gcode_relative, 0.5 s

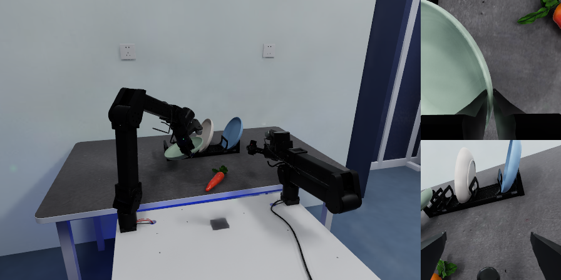R 233 -258 134, 95 22 -23, 13 -92 -36, 92. L 304 37 117, 39 -29 -87, -92 -18 -35, 5. Camera -829 246 594, 91 -25 -34, -26 -96 0

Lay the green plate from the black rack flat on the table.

T2 G91 G1 X-48.3 Y22.3 Z-61.7 A17.0 B-2.6 C-6.2 S0.0
